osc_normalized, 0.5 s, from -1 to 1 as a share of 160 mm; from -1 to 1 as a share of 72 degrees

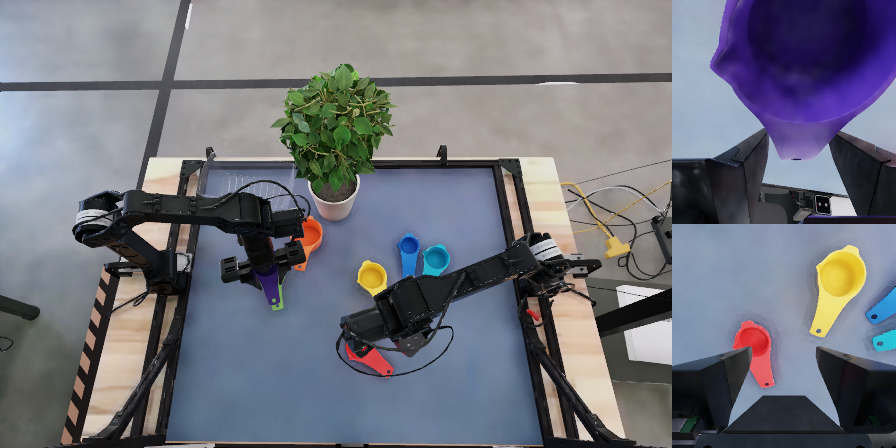R -107 -47 162, 19 18 -96, 65 -76 -1, 58. L -23 191 110, -39 -9 -92, 28 -96 -3, 42. Camera -292 27 1025, 42 1 -91, 1 -100 -1

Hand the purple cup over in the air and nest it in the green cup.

[0.000, 0.000, 0.000, 0.000, 0.000, 0.000, -0.45, 0.001, -0.001, -0.154, -0.006, -0.010, 0.011, 1.00]
